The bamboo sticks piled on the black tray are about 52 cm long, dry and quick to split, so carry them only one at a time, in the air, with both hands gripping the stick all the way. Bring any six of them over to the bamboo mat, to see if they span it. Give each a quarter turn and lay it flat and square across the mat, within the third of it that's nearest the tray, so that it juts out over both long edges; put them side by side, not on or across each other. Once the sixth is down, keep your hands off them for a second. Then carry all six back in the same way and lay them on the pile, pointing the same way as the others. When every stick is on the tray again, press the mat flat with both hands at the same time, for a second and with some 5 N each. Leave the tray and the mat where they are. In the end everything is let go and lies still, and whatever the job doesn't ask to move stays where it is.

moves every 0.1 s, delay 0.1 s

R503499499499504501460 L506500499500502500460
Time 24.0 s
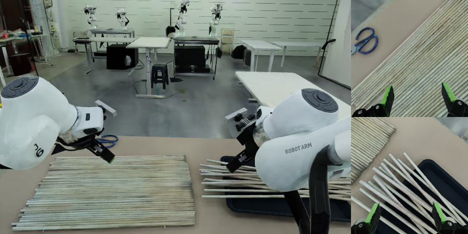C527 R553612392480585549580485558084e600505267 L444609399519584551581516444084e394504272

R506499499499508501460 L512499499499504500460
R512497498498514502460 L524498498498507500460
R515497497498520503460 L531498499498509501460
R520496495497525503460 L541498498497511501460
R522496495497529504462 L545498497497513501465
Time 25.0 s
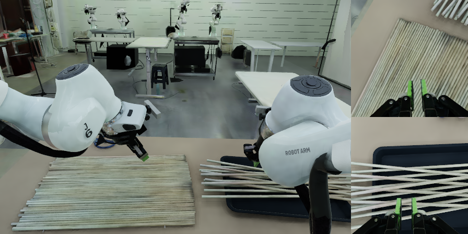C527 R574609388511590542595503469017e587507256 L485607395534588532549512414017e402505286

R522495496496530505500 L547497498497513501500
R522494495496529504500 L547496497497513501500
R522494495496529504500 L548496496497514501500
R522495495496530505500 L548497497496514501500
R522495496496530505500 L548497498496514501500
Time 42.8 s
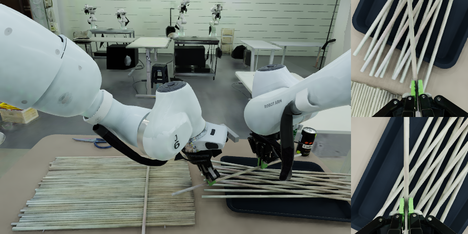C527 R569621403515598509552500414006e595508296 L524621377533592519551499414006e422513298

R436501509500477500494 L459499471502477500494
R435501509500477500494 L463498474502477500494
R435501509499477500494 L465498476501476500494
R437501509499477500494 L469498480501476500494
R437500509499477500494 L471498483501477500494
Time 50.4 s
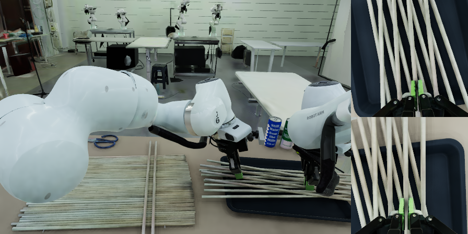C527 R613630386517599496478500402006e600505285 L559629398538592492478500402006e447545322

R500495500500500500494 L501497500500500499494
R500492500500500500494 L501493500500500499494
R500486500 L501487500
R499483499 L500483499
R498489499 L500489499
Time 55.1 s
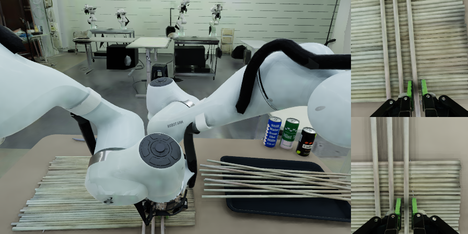C527 R491633418499598518600500505017e574531326 L494634362498592539600500505018e412507288

R509475496499503500500 L501471498500503500500
R516477494499506500500 L503472494500506500500
R531485491499511500500 L506482490499511500500
R541489486500515500500 L508487488499515501500
R554494481500519500500 L512492488499519500500
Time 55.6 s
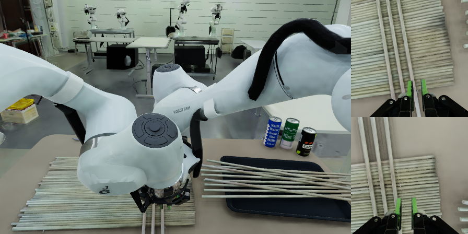C527 R503623414502599517599499489017e578523319 L497622359504592539599500489018e406505283

R559496480500522500500 L514494490499523500500
R562499478500524500500 L516498495499524499500
R561500479501523501500 L517499499499523499500
R561501479501523501500 L520500502499523500500
R561501479500523501500 L523500505499524500500
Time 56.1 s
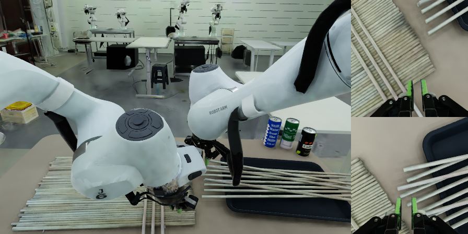C527 R539622403510598514582500443017e588511301 L507621357522592533583501444018e408506284

R560500480500523500500 L527499511499524500500
R560500479500523500500 L528500513499524499500
R560500479500523500500 L532500516499524499500
R560500479500523501500 L535499517499524499500
R560500479500523500500 L540499521499524500500
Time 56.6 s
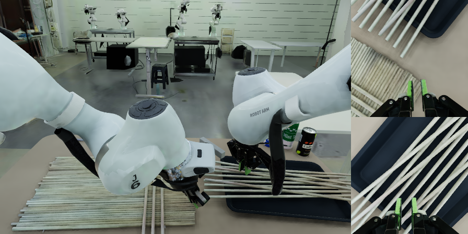C527 R569622394515599509553499415017e594506287 L521621364533592522553501415018e417509291

R560500479500523500500 L543499522499524500500
R559500479500523500500 L548499525499524500500
R560499479500523500500 L551498526499524500500
R560500479500523500500 L557498526499524500500
R559500480500523500500 L559498527498524499500
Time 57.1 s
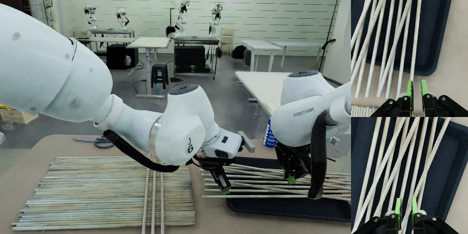C527 R602621383517598501510500401017e598505277 L546621377538592506511502401018e433521305

R550501483500519500500 L554499523498520499500
R542501486500515500500 L547498520498517500500
R528501490500511500500 L535498512500512500500
R521501492500508500500 L527498509500508500500
R511500496500505499500 L514499505500505500500
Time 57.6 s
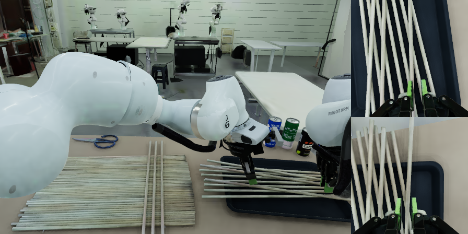C527 R622622377517599497482500402017e600504273 L568622387539592494483501401018e447540319

R507500497 L509498503499504500500
R503500498 L504497501
L502498500
L501498499
L501498499
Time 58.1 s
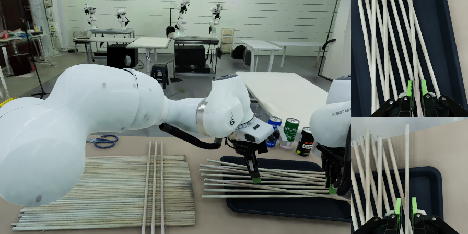C527 R624622376517598496481500402017e600504273 L569622387538592492481500402018e449545320

L500498499
L500498499
L500498499
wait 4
R500508500 L500507500
R500516500 L500515500
R500519502 L501517500
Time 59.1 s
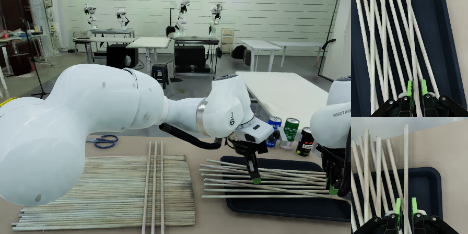C527 R624625376517598496481499402017e600504273 L569624387538592492480500402018e449545320

R500515503 L502514500
R500507502 L502506500
R500504501 L501503501
R500502501501501500483 L501502501500499500483
R500501501501501500483 L501502501500499500483
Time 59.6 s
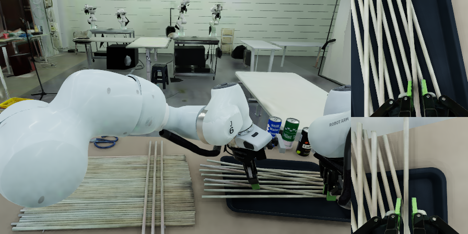C527 R624629376517598496481500402010e601504277 L569628387538592492481500402011e449546321

R500501501500500500486 L502501501500500500485
R500500501500500500494 L502500501501500499494
R500497501500500500494 L502497501501500499494
R500494501500500500494 L501494500500500500494
R499487500 L500487499
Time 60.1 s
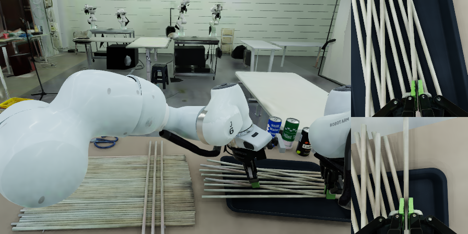C527 R624628376518598497481500402006e600504275 L570627387539592493481500402006e449546321

R498482500 L500482499
R498488500 L499488499
R498497500 L499497499
R498502501 L500502500
hold
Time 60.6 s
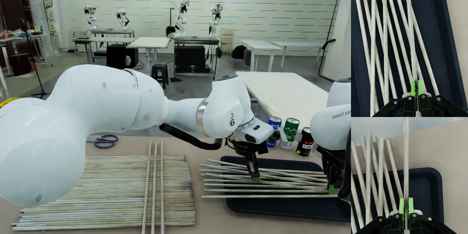C527 R624624376518598496481500402006e600504273 L569623387538592492480500402006e448543320

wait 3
R492499504500497501494 L493499497500497500494
R486497506500494501494 L485497495500494500494
R471495512500489500494 L470495489501489499494
R462495515500486500494 L461494484500485499494
R449497520499481500494 L450496479501480499494
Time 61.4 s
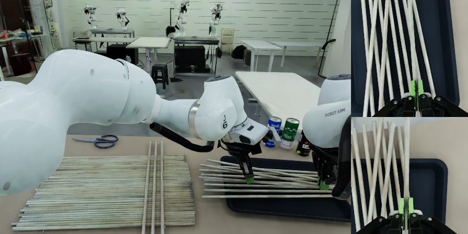C527 R614622381518598500496501400006e599504275 L558622384538592498496499400006e441533314

R443499523499478501494 L446497476501477499494
R439500525499476501494 L448498476501476499494
R440500524500477500494 L452498477501476499494
R442500525500477500494 L458499480501476499494
R441501524500477500494 L460499481502476500494
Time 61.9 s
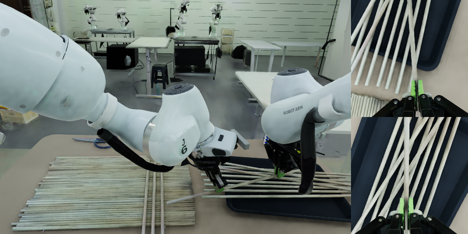C527 R583621394516598507540500408006e596506285 L532621372536592514539499408006e425514298

R441501525499477500494 L464498484501477500494
R441500525500477500494 L467498486501477500494
R441500525500477500494 L471498490502476499494
R442500524499477500494 L473498491502476500494
R442501524499477500494 L477498496501476500494
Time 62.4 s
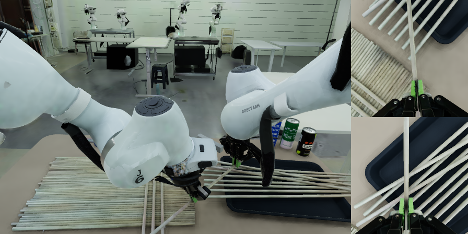C527 R548622408510598514579501438006e590511301 L513621365524592530578500438006e414507289

R442500525499477500494 L478497499501477500494
R443500524500477499494 L481498503501477500494
R443500524499477499494 L482498505501477500494
R443503525499477499494 L484501510501477500494
R443505525499477499494 L485503514501477500494
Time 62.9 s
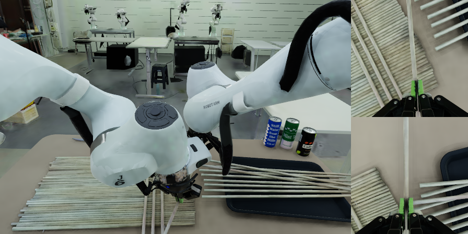C527 R516622420503599517598501478006e581521317 L504622367509592537598499478006e412507288

R451509522500480499494 L489509515501480500494
R459512519500483499494 L491512515501483501494
R472514515500488499494 L495515513501487500494
R479514512500491499494 L495517511500491500494
R489514507500495500494 L497517507500495500494
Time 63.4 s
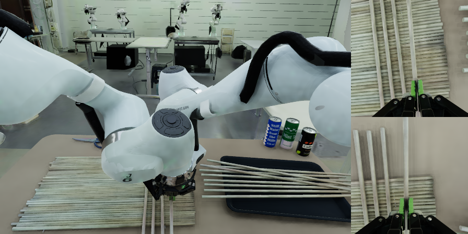C527 R498630428499599517600500504006e574533328 L500629373499592539600500504006e416509291

R493513505500497500494 L498517504500497500494
R499509502 L500513502
R500506502 L500510501
R501502501500500500514 L500505501500500500514
R501501501500500500511 L499504500500500500511
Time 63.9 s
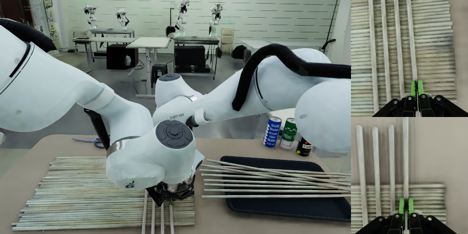C527 R497634428499599517600500506006e572536331 L500634374498592539600500506006e420510294

R501499501500500500511 L499502500500500500511
R502500501 L498501500
R502500502 L498501500
R502500501 L498501500
R502500501 L498501500
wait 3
R501490501 L500489500
R501480501 L500478500
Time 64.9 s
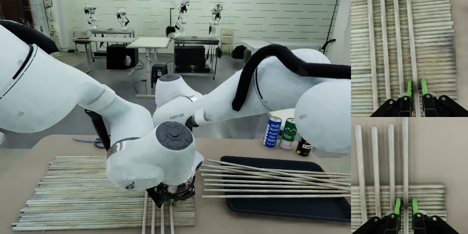C527 R497633429499599517600500506018e573535330 L500634374498592539600500506018e419510293

R508474497500504499500 L501471496500504500500
R515477493500507500500 L503473492500507500500
R529485489500512500500 L505482488499512500500
R539490487500516501500 L506486487499516500500
R550495483500520500500 L508492486499520499500
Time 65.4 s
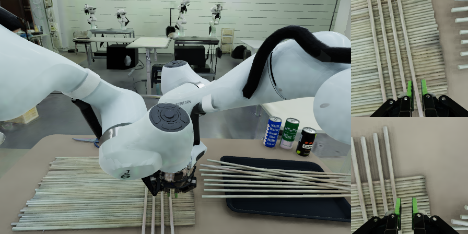C527 R508623426503599517599499488018e577527323 L502622370504592539599501488018e412507289

R555497481500523500500 L508496487500523499500
R558499479501524500500 L510498492499524499500
R557500480501524501500 L510498497499525500500
R557501479501524501500 L512498503499525500500
R557500480500524501500 L514499505500524499500
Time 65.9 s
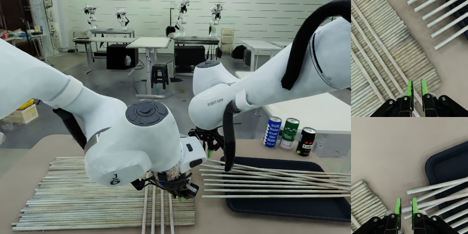C527 R539622417510598514584499445018e586515310 L506621367520592533584501446018e410506288

R557500480500524500500 L518500511499524499500
R556501480500524500500 L521500515499525499500
R556501480501524500500 L526499520499526499500
R557500479501524501500 L528499523499526499500
R557500480501524501500 L533499527499526500500
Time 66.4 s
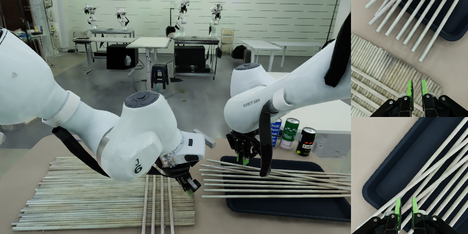C527 R570622407516598508550500413018e593509298 L516621375533592521551501414018e417510294

R556500480500524500500 L537498530499526499500
R555501481500524500500 L542499532499525499500
R555500480500524500500 L544499534498525499500
R556500480500524500500 L550498536498525500500
R555500480500524500500 L555497537499525499500
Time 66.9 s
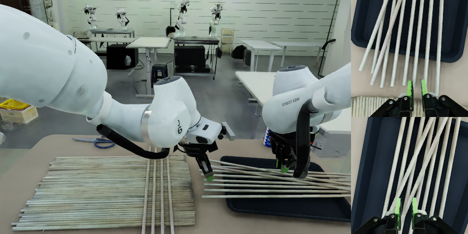C527 R601622397518598500506499400018e599506289 L536621392538592503506501400018e432523309

R545501484500520500500 L551498532499521499500
R537501486500516500500 L544499526499517500500
R524501491500511500500 L532498518499512500500
R518501493501508500500 L526498513499509500500
R510501496501505500500 L516499507500506500500
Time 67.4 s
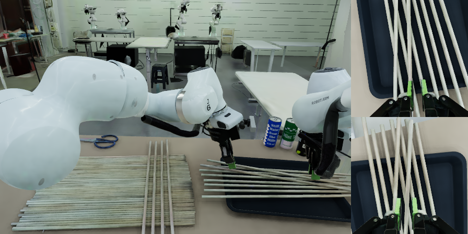C527 R620622390517598496477500403018e602506286 L556623405538592491477500403018e445546326

R505502497500503500500 L511498505500503499500
R502501499 L505497501
L502497499
L501498498
L502498498
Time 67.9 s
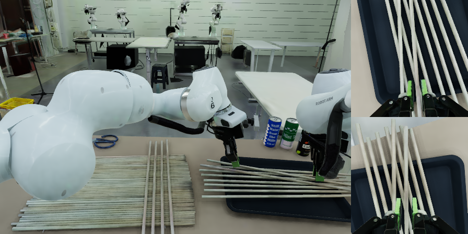C527 R621622390517598495475500403018e602506286 L557622406538592491476500403018e447551328

L502498498
L502498498
L501498499
hold
hold
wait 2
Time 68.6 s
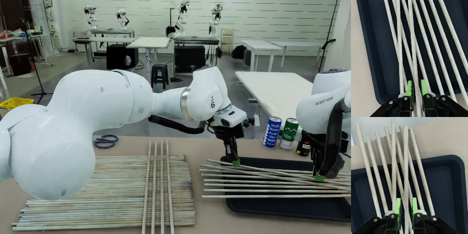C527 R621622390517598495475500403018e602506287 L558622406538592490476500403018e447552328

hold
R500508500 L500508500
R500516500 L500516500
R500518500 L501518501
R501513500 L502514501
R501506500 L501506500
R500504500 L500503500
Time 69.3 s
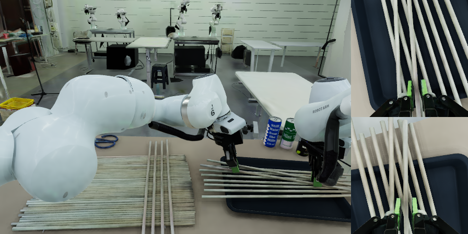C527 R621629390517598495475499403018e602506289 L558628406538592490476500403018e447553328

R500502500501500500483 L500502501500500500483
R500501500501500500483 L500501501500500500483
R500500500501500500486 L501500500500500500485
R500500500500500500494 L501500500500500500494
R500496500500500500494 L501497500500500500494
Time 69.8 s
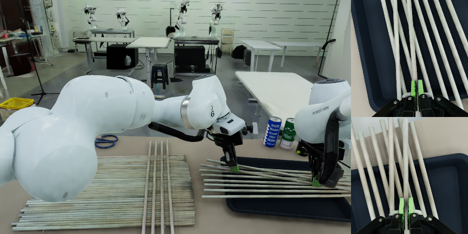C527 R621629390517598495475500403006e602506289 L558628406538592490476500403006e447553328

R500493500500500500494 L501493500500500500494
R500487500 L500487500
R499483500 L500483500
R499489499 L499489500
R498497499 L499496500
R499502500 L500502500
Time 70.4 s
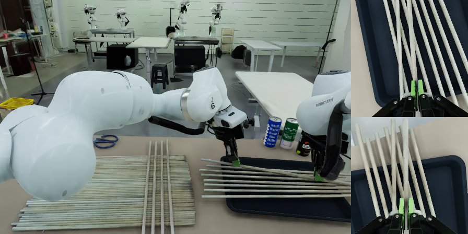C527 R622624390517598495475500403006e602506286 L558623406538592490475500403006e446551328

hold
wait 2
R494498503500497500494 L493499496501497500494
R488497504500494500494 L486497492500495500494
R475496507500489500494 L471495482500490500494
R468495509500486500494 L463495476500487500494
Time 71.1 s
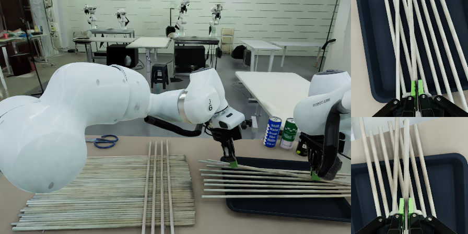C527 R617623392518598497484500401006e602506287 L552622403538592493483499401006e442542323

R457496513500482500494 L455497468501481499494
R472499508500488501494 L471499477501487499494
R468500510500487501494 L468500474501486500494
R458499514500480500494 L463500468500480500494
R439499518500475500494 L448499458501475500494
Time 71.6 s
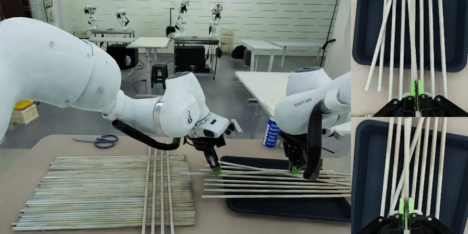C527 R598622398517598503515500401006e599506289 L533621389538592504515499401006e429521308

R440500517499475500494 L455497458502475499494
R446501518500476501494 L465499463502475500494
R446502518500476500494 L470500466501475500494
R443501517500476500494 L471499467501475500494
R444499518499476500494 L478498474501477500494
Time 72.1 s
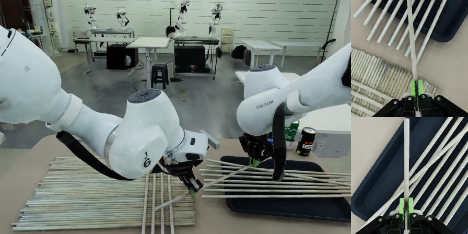C527 R567622407515598511559500419006e593509297 L514621369532592522558499419006e415508291

R468500511499487500494 L488499485501485501494
R468500510499486500494 L490499485501485500494
R455499514500479500494 L490500483500478500494
R440500517500475500494 L486499479501475501494
R443501518500476500494 L490498488501475501494
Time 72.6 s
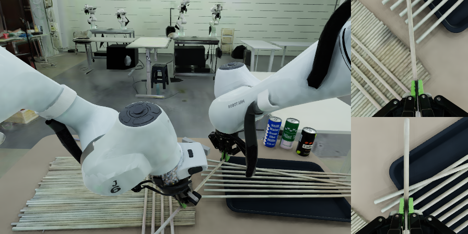C527 R540622415509598515587500451006e587514307 L507621358520592533587499450006e409506285

R447499518500476500494 L495498492501475500494
R446502518500476500494 L497502498501475500494
R445505518499476499494 L498505501501475501494
R454510517499479499494 L501511506500478501494
R460512515500482499494 L501514508500482501494
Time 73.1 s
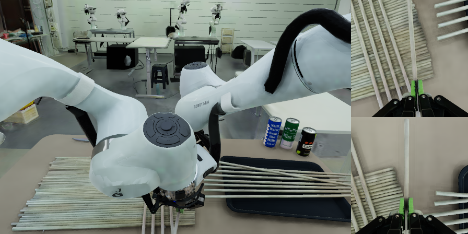C527 R512625423502599517600500492006e579523319 L506624358503592539600500492006e412507286

R472513511500487500494 L501517508500487500494
R478513508500490500494 L500518506500490500494
R487513506500494500494 L500518504500494500494
R492512505501497500494 L499518503500497500494
R497510502 L500514501
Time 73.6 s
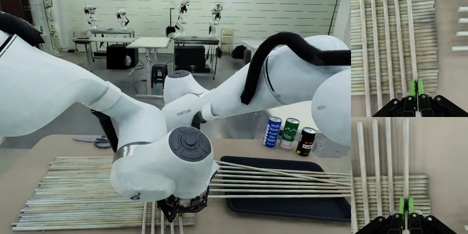C527 R503633426499599517600500505006e574530326 L507632361498592539600500505006e418509291

R499507502 L500510500
R500503501500500500514 L500506499500500500514
R500501501500500500511 L499504499500500500511
R500500501501500500511 L499502499500500500511
hold
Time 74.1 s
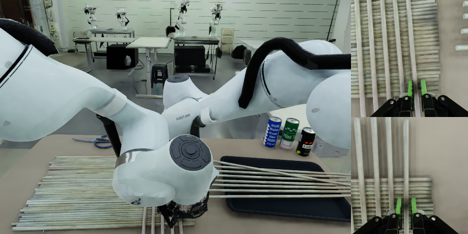C527 R503634426499599517600500505018e574531326 L507634361498592539600500505018e420510292

hold
hold
hold
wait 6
R500490500 L500489500
R500480500 L500478500
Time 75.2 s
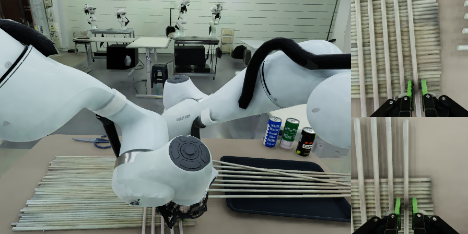C527 R503633426499598518600500505018e574530325 L506634361498592539600500505018e418509291

R507475498499503500500 L499471498500503500500
R512477495498506500500 L498473495500506501500
R524485494499512500500 L496483494499512500500
R532489491500516500500 L495487494499516500500
R543495488500520500500 L493492497499521499500
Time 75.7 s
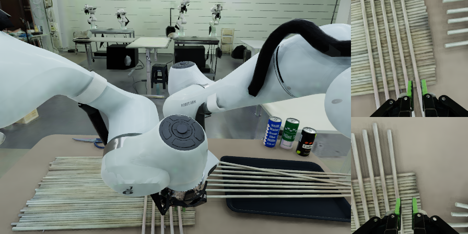C527 R513623424503598517599499488018e578524320 L505622359504592539599500488018e411506286

R547497487500524501500 L492495500500524500500
R550499487500525500500 L494498506499525499500
R548500486500524500500 L495499511499525500500
R548500486500524500500 L499499517499525500500
R549500486500524501500 L502499519499525499500
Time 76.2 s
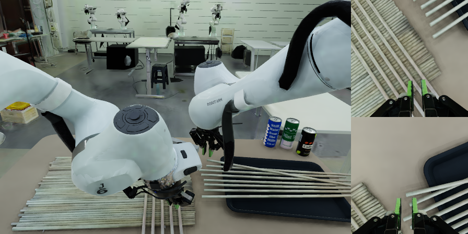C527 R539622418510598514583499444018e584516310 L502621363521592533583501445018e406505284

R548500487500524501500 L507500522499523499500
R526501492500513501500 L507501517499515499500
R526501492500513500500 L509499519499514500500
R515501495500510500500 L507498512500512500500
R532500491499514500500 L510499522499514499500
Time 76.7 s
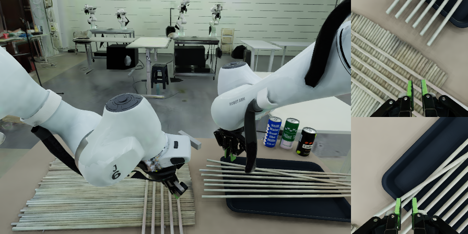C527 R559622413514598511559500419018e590511304 L504621373531592524560501420018e410507289

R517499495500510500500 L509500516500512500500
R531500491499513500500 L515500525499516499500
R538500489500521500500 L522499533500522500500
R552500486499525500500 L529499545499526499500
R549499487500524500500 L537500549499526500500
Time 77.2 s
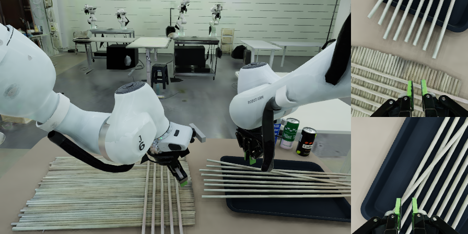C527 R580622408517598505526500404018e594509299 L513621390537592512527502404018e421514300

R545500486500524500500 L541498546498525499500
R546501486500524500500 L547498546498525499500
R546500487500523501500 L548499546499524499500
R524500493499513501500 L532499527499514499500
R517500494499509500500 L527498521499511500500
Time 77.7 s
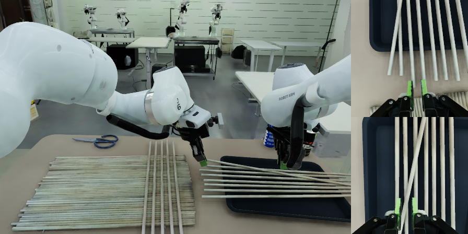C527 R600622403517599499491500400018e598508295 L532622409539592497492500400018e435530319

R518501493499513500500 L529496521500514500500
R525501494500511500500 L532499525499512500500
R518501496500507500500 L524504521499508499500
R505502498500504500500 L514499509499505499500
R504502499500503500500 L509495504499504500500
